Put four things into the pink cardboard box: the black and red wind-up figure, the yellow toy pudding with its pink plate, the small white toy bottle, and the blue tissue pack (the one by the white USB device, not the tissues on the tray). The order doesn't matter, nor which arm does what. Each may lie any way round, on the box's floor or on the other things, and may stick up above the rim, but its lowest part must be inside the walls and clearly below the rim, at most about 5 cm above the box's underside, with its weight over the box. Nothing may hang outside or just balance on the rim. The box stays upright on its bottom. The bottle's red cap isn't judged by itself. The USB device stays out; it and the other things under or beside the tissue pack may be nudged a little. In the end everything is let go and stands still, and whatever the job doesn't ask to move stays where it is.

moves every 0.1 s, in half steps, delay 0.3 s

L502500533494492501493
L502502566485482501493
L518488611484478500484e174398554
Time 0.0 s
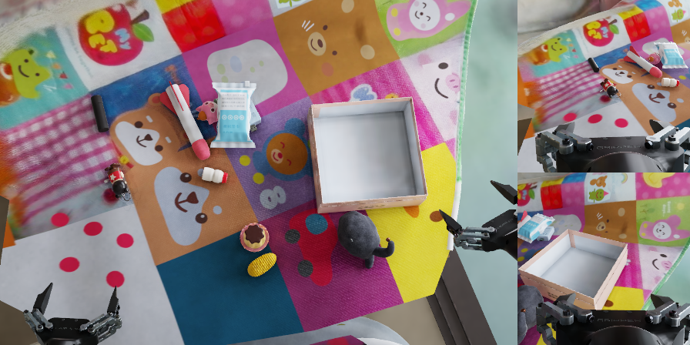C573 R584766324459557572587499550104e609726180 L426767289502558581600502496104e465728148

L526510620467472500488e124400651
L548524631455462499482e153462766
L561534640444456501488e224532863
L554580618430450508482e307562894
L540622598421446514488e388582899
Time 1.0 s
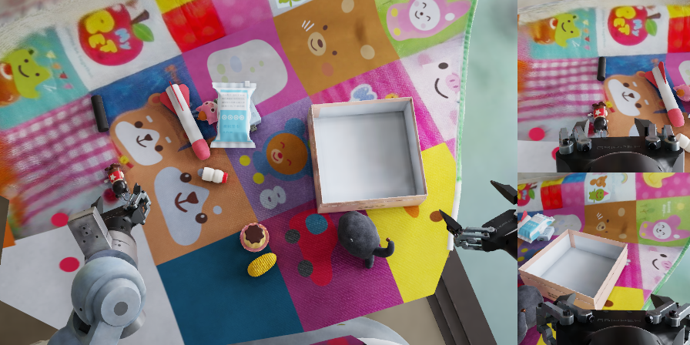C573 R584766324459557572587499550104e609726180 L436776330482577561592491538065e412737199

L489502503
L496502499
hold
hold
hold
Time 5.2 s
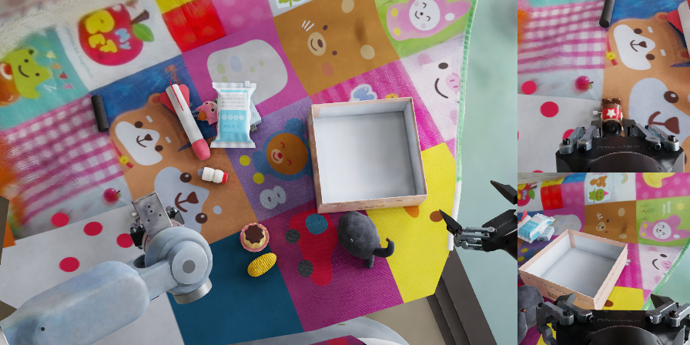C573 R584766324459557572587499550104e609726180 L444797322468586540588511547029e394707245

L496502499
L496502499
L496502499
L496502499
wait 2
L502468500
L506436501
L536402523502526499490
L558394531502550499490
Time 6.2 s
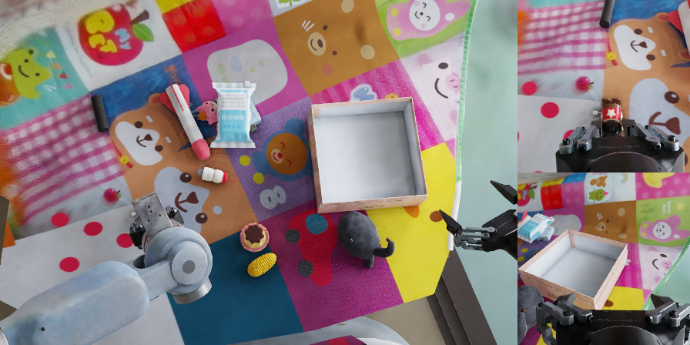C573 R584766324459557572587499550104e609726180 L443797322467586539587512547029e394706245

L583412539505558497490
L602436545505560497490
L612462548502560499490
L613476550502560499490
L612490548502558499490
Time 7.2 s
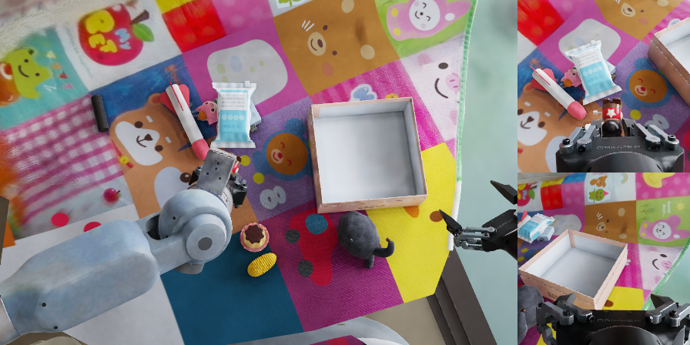C573 R584766324459557572587499550104e609726180 L487775338511586550591511461029e397696260

L600496553503558503490
L600498553501558502490e581440583
L603498552501558502490e595438585
L599498559503556503490
L588506552501550502490
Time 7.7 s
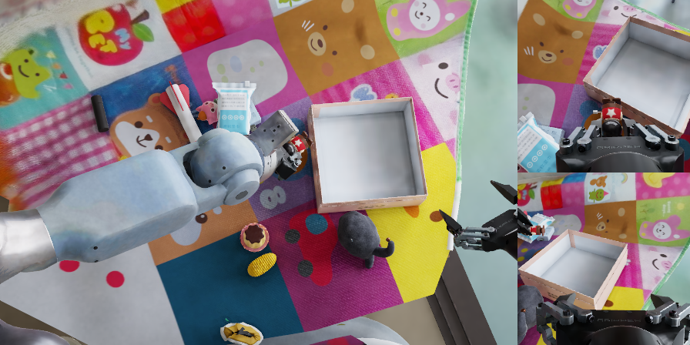C573 R584766324459557572587499550104e609726180 L517775348537586537557510419029e412682281

L577514548501544502490
L538510532502524500490
L508502516
L497498505
L502496499
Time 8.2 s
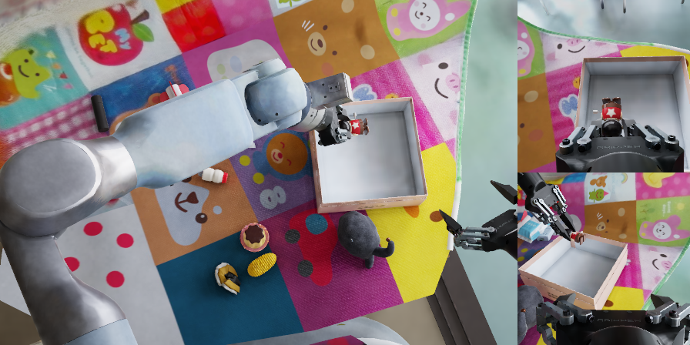C573 R584766324459557572587499550104e609726180 L541777357549586517515511402029e435674298

L504496499
L504496499
L504496499
L504496499
L505496497
L502498499
L502498499
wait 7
L500532500
L500566500
L497592495
L497592497
L496566499e506556499
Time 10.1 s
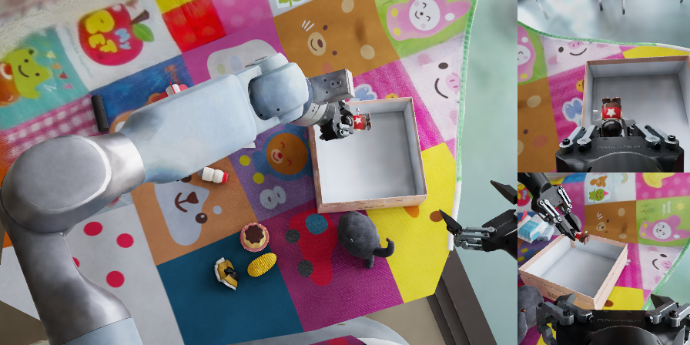C573 R584766324459557572587499550104e609726180 L542779359549585517513512402029e437676299

L496546499e501546496
L500522500498496500516
L498512500498498500516
L500504500500500500514
L500504500500500500505
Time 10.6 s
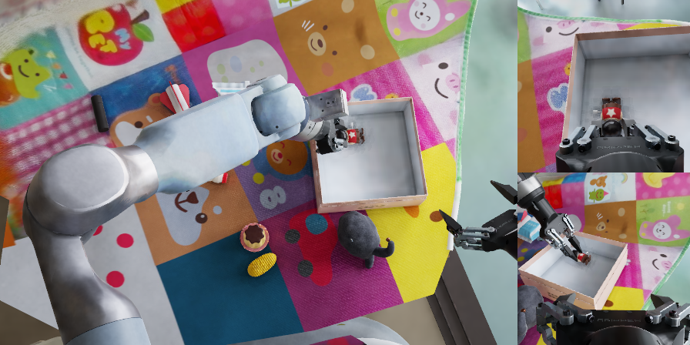C573 R584766324459557572587499550104e609726180 L541795359549586517514512402029e439687299

L500504500
L500504500
L500504500
L500504500
L500504498
L499504498
hold
L496468499500498500494
L496434499500498500494
Re533470498 L474394498500492498500
Re544462498 L449382488500486498500
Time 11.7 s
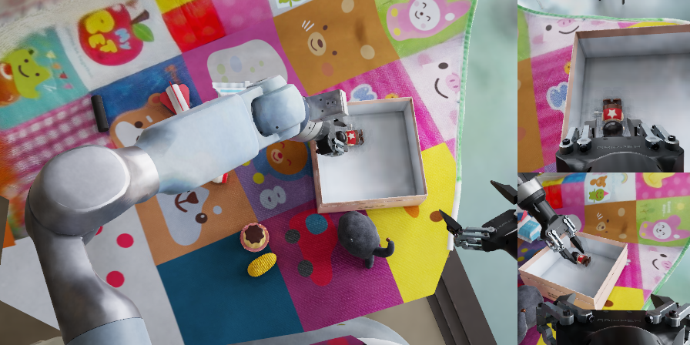C573 R584766324459557572587499550104e610726181 L541795358549586517514511402044e438686299

R481506520493494494500 L415406477500484498500
R462504546488492489500 L397432467500486498500
R426492568487486485493 L378468462498484500500
R402492573486482482493e750358757 L374484459499484498500
R377512540475478475490e719320825 L371498456499484498500
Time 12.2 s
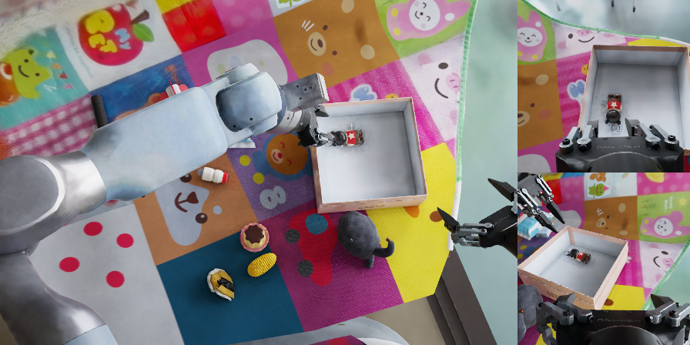C573 R582767327460561569586499551104e621721188 L528773356548585522524511404039e423675290

R362518518472476471494e633332860 L370500458498484500500
R361514489475476469492e544386834 L372500459498484500500e433482401
R379508473477478466494e478416793 L372498461499484498500
R380508452476480463492e435436783 L372500461499482498500
R375506437474476457494e393420812 L371500462499482498500
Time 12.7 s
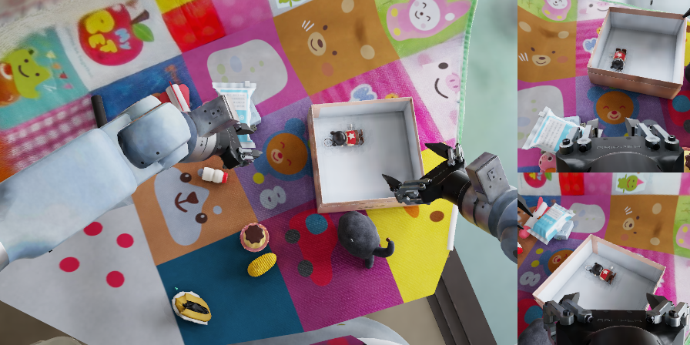C573 R556765340459573555579498562093e656704241 L495770347545585527539509408039e400671268

R368508418470472447492e350426828 L372500461499484498500
R363510403470466437495e304422841 L369498464498482500500
R365514395470458427493e259406841 L386498468498484500500
R371518395476452422495e223386819 L401498474500486498500e485520418
R386534409482452423492e207378766 L444498486500492498500e491516453
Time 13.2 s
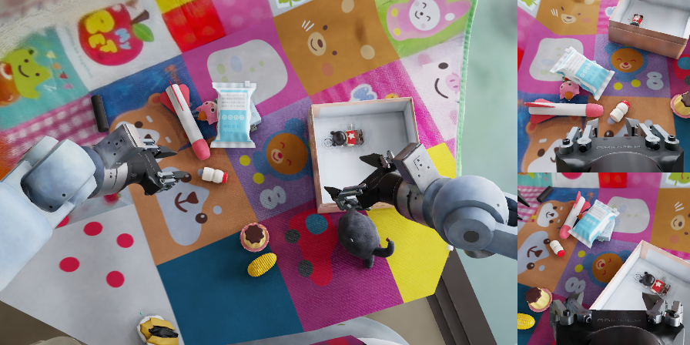C573 R529765332455580540573508567082e646704278 L461771338542585533552507415039e388670242

R401546433487458433494e219388689 L480500497
R434560484493474459495e314440587
R464574506493490480500
R488548505494498490500
R496516501e485494504
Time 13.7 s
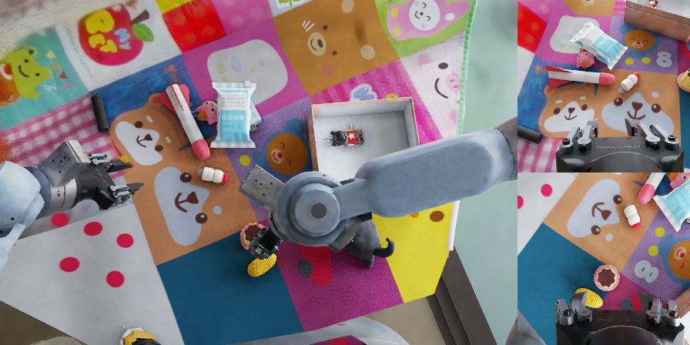C573 R498773310483598510552500585072e599693326 L445770333540584536558507419039e385672228

R499502504e497488503
hold
hold
hold
R498524501
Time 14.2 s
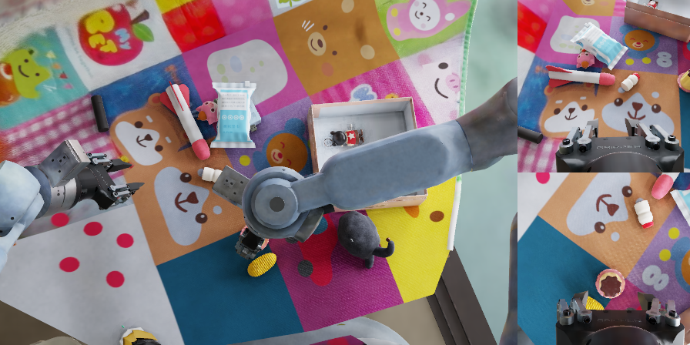C573 R495781311489599507550499587071e589693329 L445770333540584536558506419039e385672228

R495546503
R498558500e483502502
R498556500e478490505
R500540508
R501528504
R500514500500500500460e482470508
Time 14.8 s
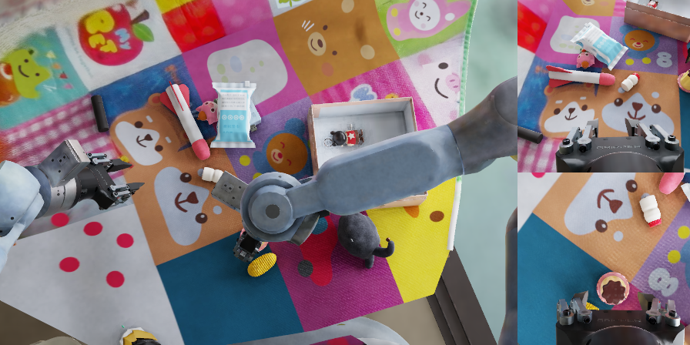C573 R494790311489599507550500587071e587694329 L445770333540584536558506419039e385672228

R500508498500500500460e477452511
R501500506502498499460
R502500500500500498460
R502500500500500500461
R502500500500500500461
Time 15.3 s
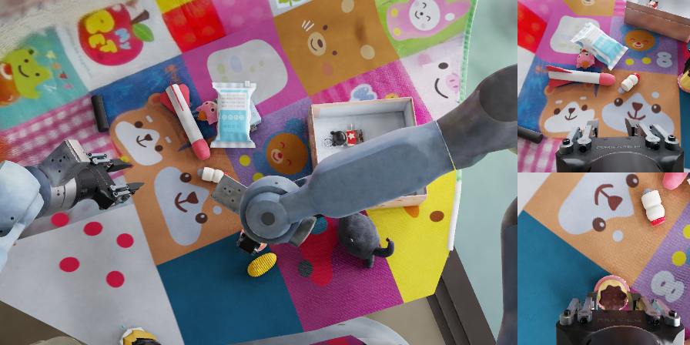C573 R493795312489599507550499587040e583690330 L445770333540584536558506419039e385672228

R505468503500500500461
R507436504
R523404524502490500490e535404500
R545396536500480500490e536332488
R575416564502480500490
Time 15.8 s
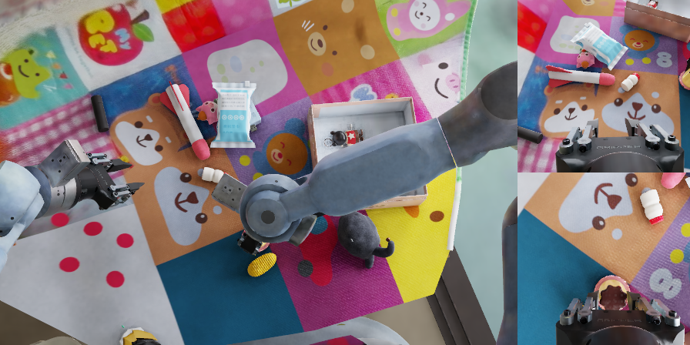C573 R494791312490599507550499587039e583684330 L445770333540584536558506419039e385672228

R596442581504480499490
R615470586505480497490e526340434
R615486586503480497490e538402445
R616496582501482496490
R611498585500484498490
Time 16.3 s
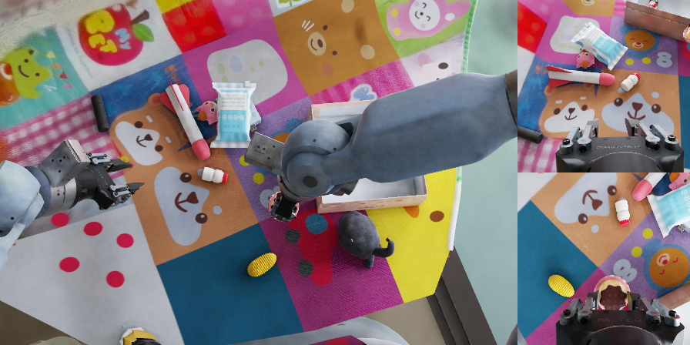C573 R509772324487599504534501594039e591646323 L445770333540584536558506419039e385672228

R608500582500484500490e555486470
R605500583500484500490e533478473
R607500586502482499490
R609502586502484499490
R593508574500486500490
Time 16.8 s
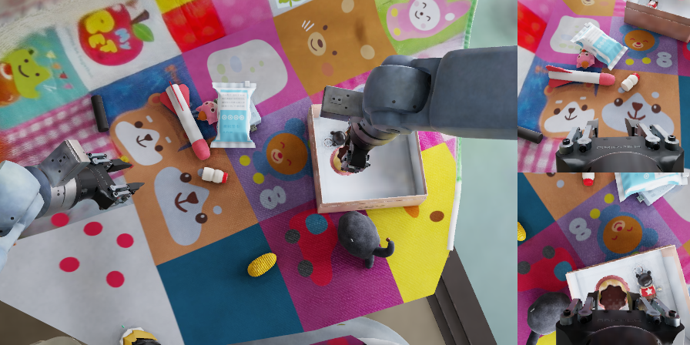C573 R536771343487599502514500599039e604635314 L445770333540584536558506419039e385672228

R579514565502488500490
R542512537e497504503
R516506512e493498502
hold
hold
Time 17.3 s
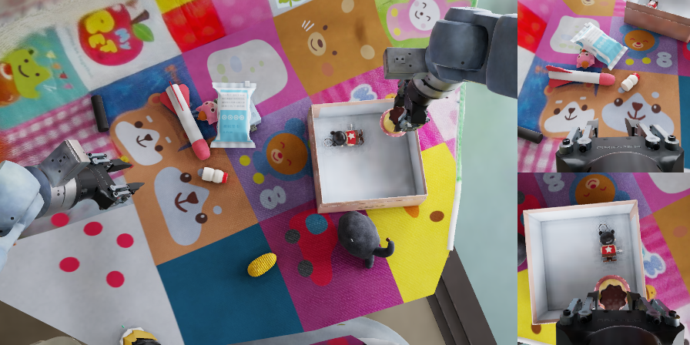C573 R558773360487599501499499600039e609635311 L445770333540584536558506419039e385672228

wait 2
R500532500
R500564500
R500584492
R499582496
R499562498
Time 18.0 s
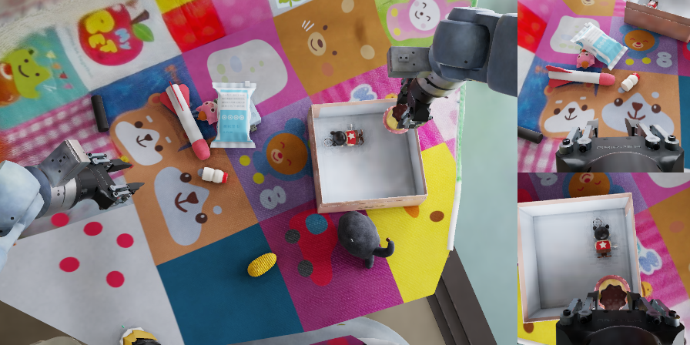C573 R559778362487599502499498600039e608636313 L446770333540584536558506419039e385672228

R499540498
R496518501500500500515
R498508500498500500515
R498502500500500500513
R498500500500500500505e508506500
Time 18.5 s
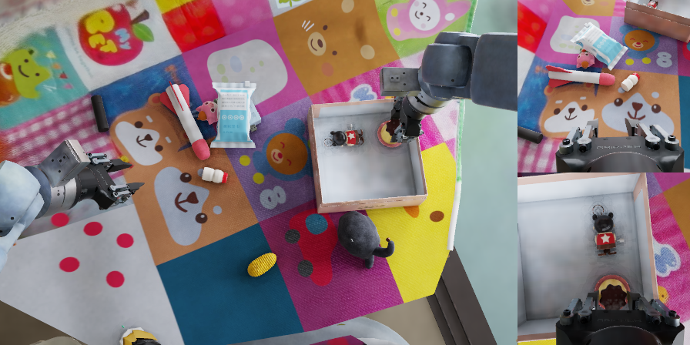C573 R559793361487599501499499600039e605646319 L446770333540584536558506419039e385672228

R497500495
R497502495
R499502496
R501502496
R501502496
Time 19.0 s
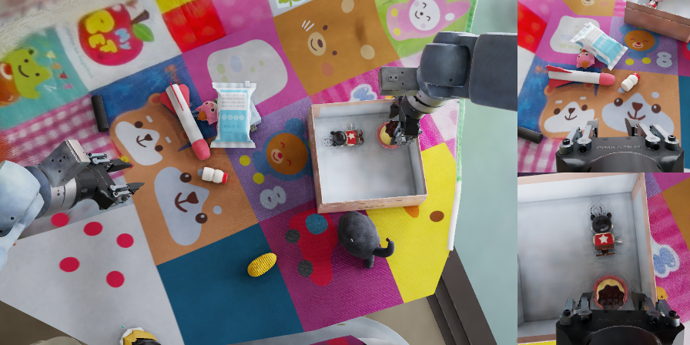C573 R559793362487599501500499600053e605647319 L446770333540584536558506419039e385672228

R501502496
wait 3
R493470496
R487440495
R449422492500502508500
R418422480499506512500
R394444470497506514500
R382466469499506514500
R377488464497506514500
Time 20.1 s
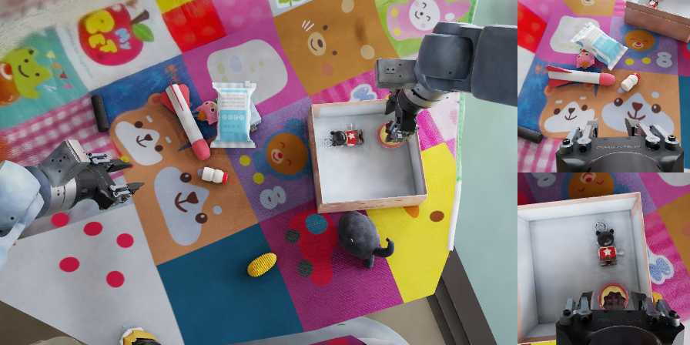C573 R553782360485599500501500600053e606642317 L446770333540584536558506419039e385672228

R378496462497506514500
R377500464497506512500
R377500464497504512500
R377504464499504514500
R379506466499506514500e437518522
